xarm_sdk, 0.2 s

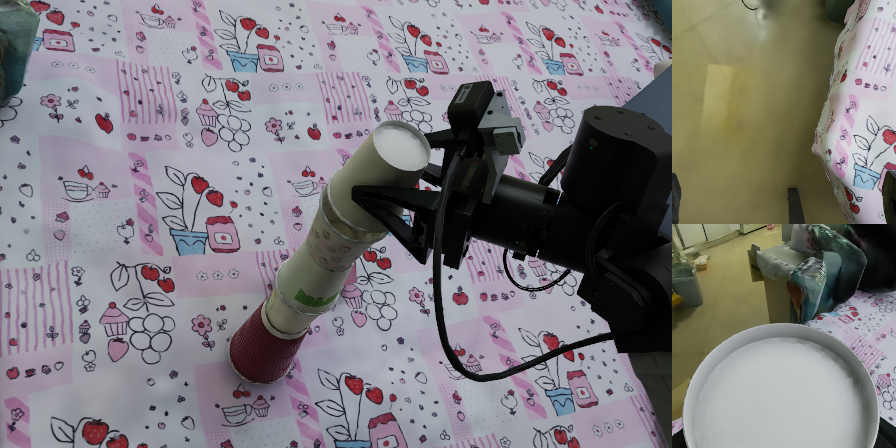R 282 -158 413, 79 50 -35, 53 -85 1, 61. L 269 277 322, 46 1 -89, 3 -100 0, 98. Camera 76 199 846, 32 -53 -79, -50 -80 33
right.set_servo_cartesian([281.8, -157.6, 413.2, 179.0, -69.4, 33.0])
right.set_gripper_position(527)
left.set_servo_cartesian([268.9, 277.3, 321.7, 179.7, -27.6, 1.8])
left.set_gripper_position(850)

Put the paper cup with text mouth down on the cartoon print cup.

right.set_servo_cartesian([282.2, -157.3, 413.6, 179.0, -69.5, 33.0])
right.set_gripper_position(519)
left.set_servo_cartesian([269.0, 277.3, 321.9, 179.8, -27.7, 1.7])
